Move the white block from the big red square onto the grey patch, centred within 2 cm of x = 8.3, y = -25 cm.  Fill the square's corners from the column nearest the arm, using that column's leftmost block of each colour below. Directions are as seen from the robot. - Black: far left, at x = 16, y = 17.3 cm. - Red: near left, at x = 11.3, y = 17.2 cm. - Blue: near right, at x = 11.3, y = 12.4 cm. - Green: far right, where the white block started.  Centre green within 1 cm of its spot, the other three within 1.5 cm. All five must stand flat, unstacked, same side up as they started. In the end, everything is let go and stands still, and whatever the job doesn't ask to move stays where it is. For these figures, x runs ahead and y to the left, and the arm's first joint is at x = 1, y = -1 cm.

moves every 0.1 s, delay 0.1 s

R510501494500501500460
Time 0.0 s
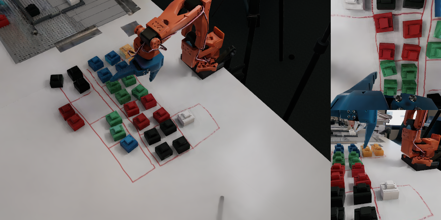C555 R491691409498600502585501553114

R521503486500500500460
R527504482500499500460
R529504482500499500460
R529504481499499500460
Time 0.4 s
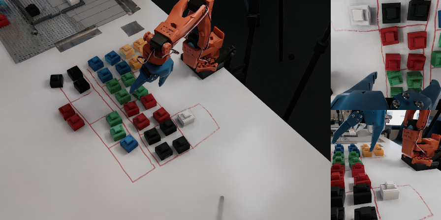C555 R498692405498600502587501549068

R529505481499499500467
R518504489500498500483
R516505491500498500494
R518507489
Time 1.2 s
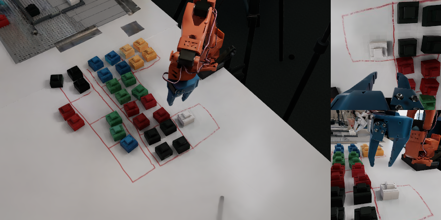C555 R511695396498600501589502546029

R510507495
R509506495
R508506496
R508505496
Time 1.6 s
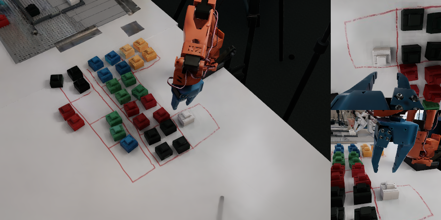C555 R514697394498600502589501546029

R508505496
R507504496
R504502498
R503501499
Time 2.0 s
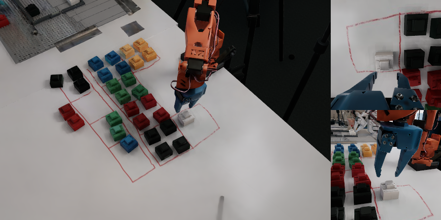C555 R516698393498600502589501546029

R503501498
R503501498
R503502499
R502501499
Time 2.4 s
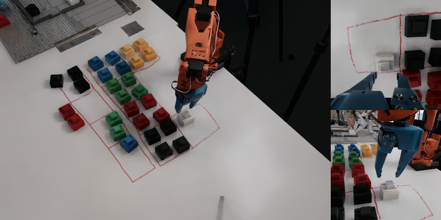C555 R516698393498600502588501547029

hold
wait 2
R500504500499499500500
R500508501
R501508501
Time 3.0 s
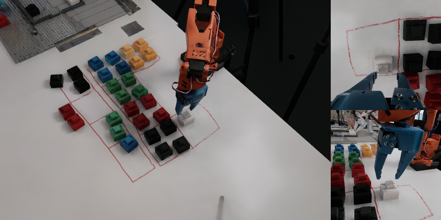C555 R516698392497600499588503547029

R501508501
R501508501
R501508501
R501505501
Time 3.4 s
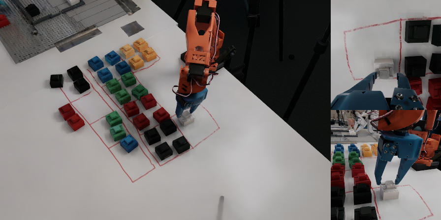C555 R517702392497600498588503548029

R501502501
hold
hold
hold
R500501501500499500471
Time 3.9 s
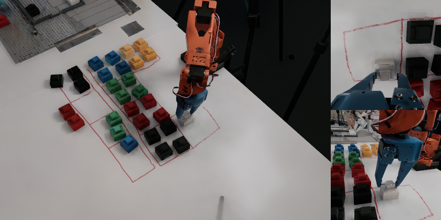C555 R517702392497600499588503548029

R500501501500499500471
R500500501500500500482
R500500501501500500486
R500500501500500500486
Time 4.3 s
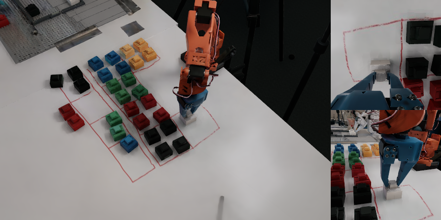C555 R517702392497600498588503548015

R500500501500500500486
R500485501
R500471500
R499478498
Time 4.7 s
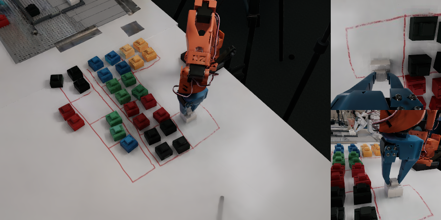C555 R517700393498600502588501548015

R499491497
R500497499
R500497498
R499497498
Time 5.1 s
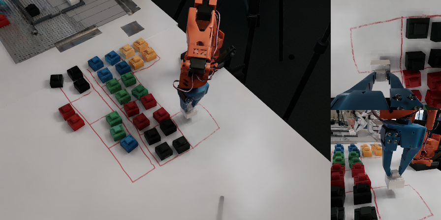C555 R517697393497600501588502548015

R499497498
hold
hold
hold
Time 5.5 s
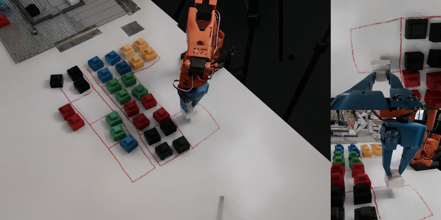C555 R517696392497600500588502548015

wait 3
R493499507501499500490
R485497515
R479496522
R477497526501500500490
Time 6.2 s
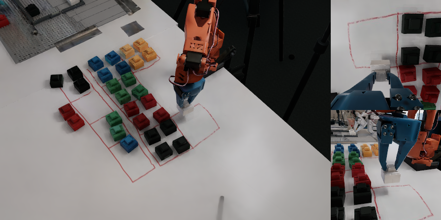C555 R513695395497600498587503550015

R477496527
R477496528501500500490
R478496528
R479497529502500499490
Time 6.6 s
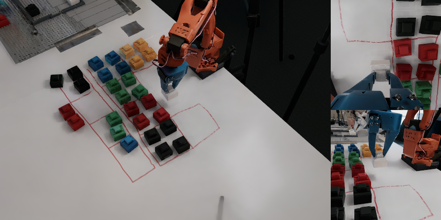C555 R504693406496600499586504551015

R480496530
R481497531
R482497531
R484497532501500498490
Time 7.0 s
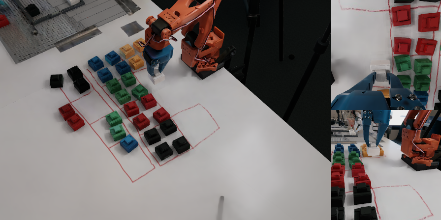C555 R495691418496600501585503552015

R484498532
R485499532
R486499533
R487501534500500498490
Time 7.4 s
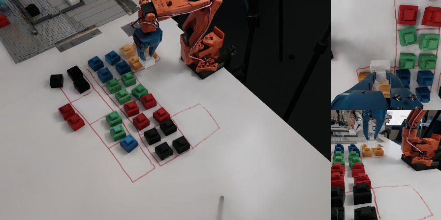C555 R489690431497600502585502553015

R487501534
R488501534
R489502534
R490502534500500498490
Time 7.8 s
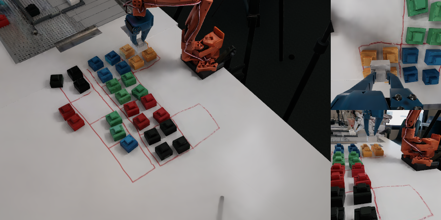C555 R484689444498600503584500554015

R492502535
R493502535
R494502535499500498490
R494503535
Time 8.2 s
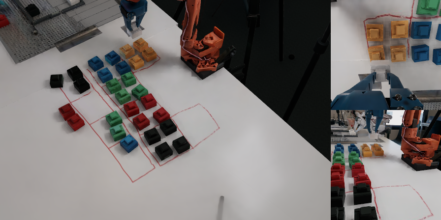C555 R479689458498600503583500555015

R496509534
R497513531
R498509519
R499512514500499500490
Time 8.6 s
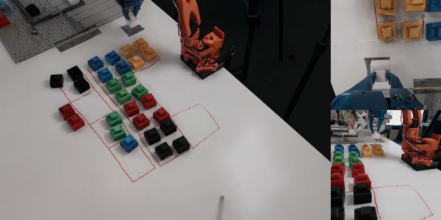C555 R477692471499600503583499555015

R499516513
R500516512
R500513510
R500512507
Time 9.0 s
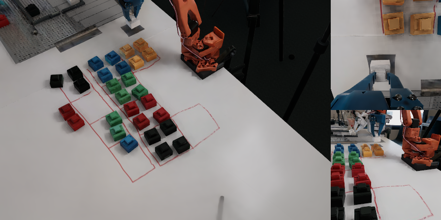C555 R477697475501600501583498556015

R500510505
R500509503
R501510503
R501510503
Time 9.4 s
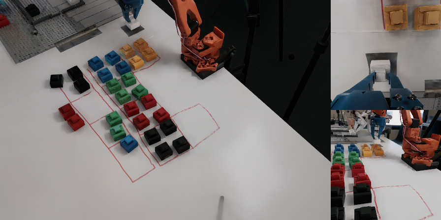C555 R477700476500600502583499556015

R501509502
R501507502
R501505501
R501504501
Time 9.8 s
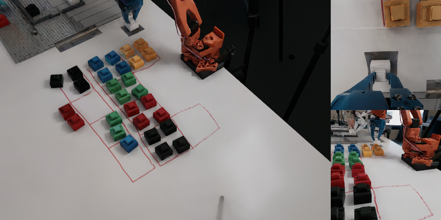C555 R476702477499600503583499556015

R501503501
R501502501
R501502501
R502503501
hold
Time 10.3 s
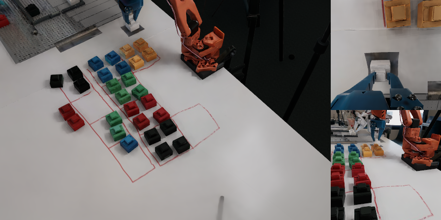C555 R476702477500600502583499556015

hold
hold
hold
R501501500499500499514
R501501500499500499514
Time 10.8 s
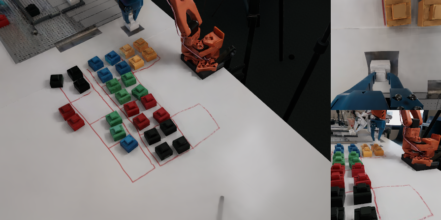C555 R476702478499600503583499556015

R502501500499500499512
hold
R499489499
R498478499
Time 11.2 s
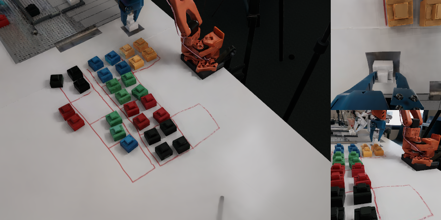C555 R477703478501600502583499556027

R498477495
R497480492
R497487481
R495493470501501501500
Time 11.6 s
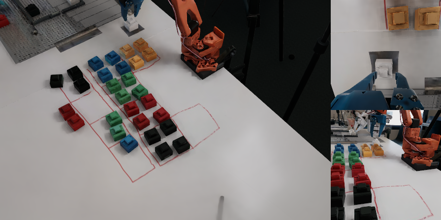C555 R477696476501600501583498556027

R495496464
R495497465
R496497465
R495497465501501502500
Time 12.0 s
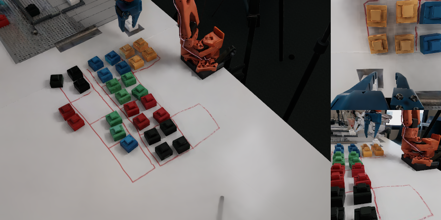C555 R477695462503600501583497556027

R494498465
R495498464
R496498478
R497500481
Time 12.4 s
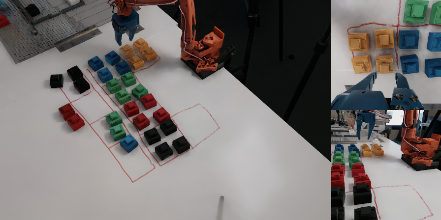C555 R475695449503600502583497555027

R497501479
R497501477
R498500487
R498501489
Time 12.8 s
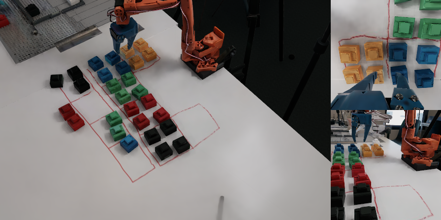C555 R475696442502600502583497555027

R497502488
R498503489
R498502491500500502500
R499503491
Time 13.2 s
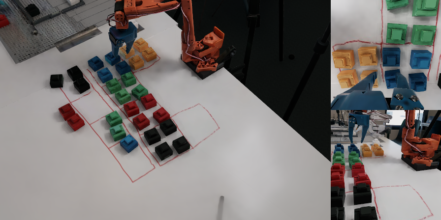C555 R474697438500600503583499555027

R499503491
R499503491
R499502492
R499501495
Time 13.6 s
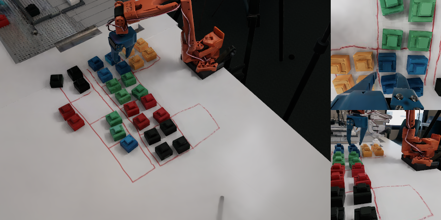C555 R473698435500600503583499555027

R499500497
R499499498
R499499498
hold
hold
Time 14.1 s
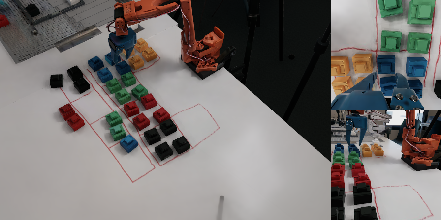C555 R473698435500600503583499555027

hold
hold
hold
R500503500
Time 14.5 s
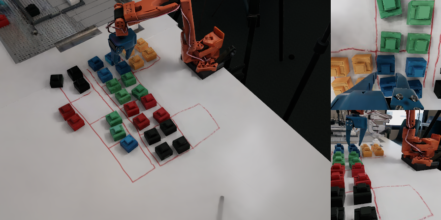C555 R473698434500600503583499555027

R500506500
R501508500
R501508500500501500500
R501508500
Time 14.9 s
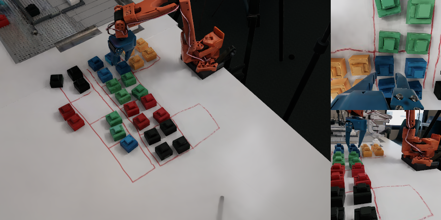C555 R473700434498600502584500555027

R501507500
R501505500
R501502500
hold
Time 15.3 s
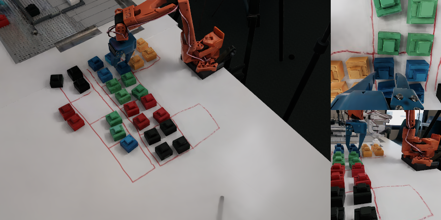C555 R473702434498600502584500554027

hold
R500500500500500500473
R500500500500500500473
R501501500500500500480
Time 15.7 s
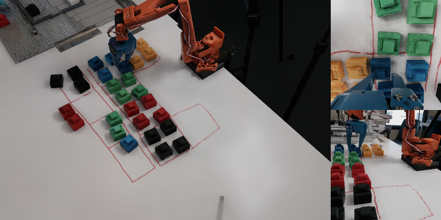C555 R473702434498600502584501554018

R501501500500500500486
R501501500500500499486
R501501500500500499486
R501485500
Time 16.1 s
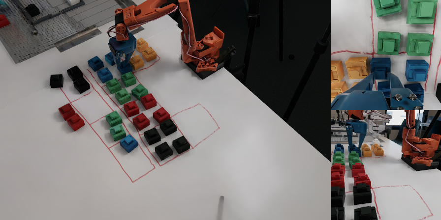C555 R473702434497600502584501554015

R501470500
R498478500
R496490500
R499497500
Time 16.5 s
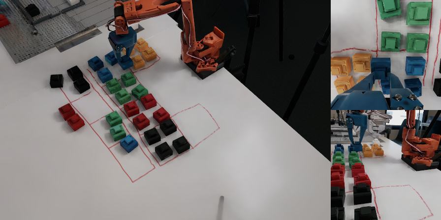C555 R474697434500600503584498554015

R498497500
R499498500
R499497500
R499498500
hold
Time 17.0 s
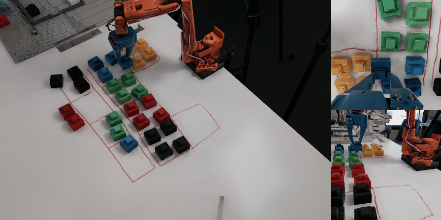C555 R474696434500600503584499554015

hold
hold
hold
R502491498
R504483496
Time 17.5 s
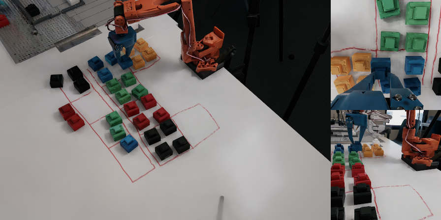C555 R474696434500600503584498554015

R508484491
R512489487
R520495481
R526500478
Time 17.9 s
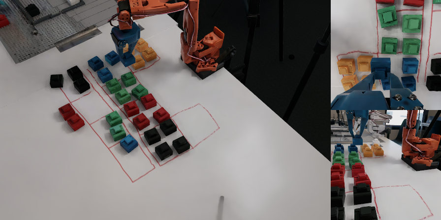C555 R477690430498600502584500554015

R526501477500498501490
R526500477
R527500477
R527501478
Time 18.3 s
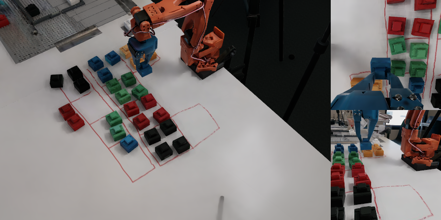C555 R489690421500600503584499554015

R528503479499498501490
R528504479
R528506480
R528508481
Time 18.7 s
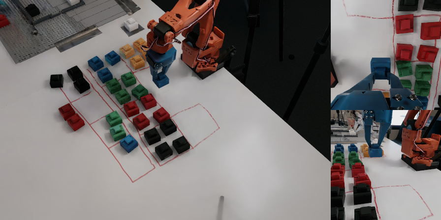C555 R500691412499600503584500554015

R528511482
R529512482499498501490
R529512483
R527511485
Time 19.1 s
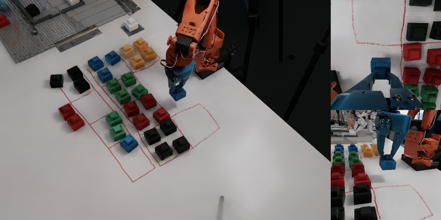C555 R511694404497600499584503555015

R517508491
R514507492
R515507492499500500490
R514507493
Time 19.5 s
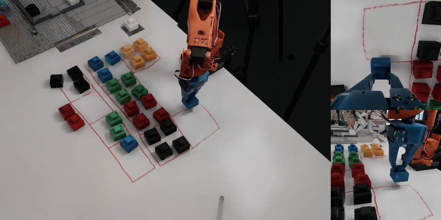C555 R519698401498600501583501555015

R511505494
R509504495
R505505496
R503507497
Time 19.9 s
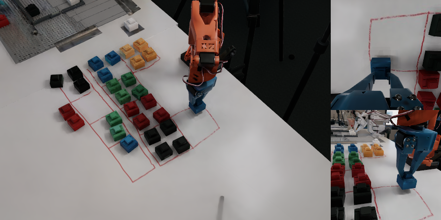C555 R523699399497600501583501556015

R502508498
R502508499
R503508499
R502506500
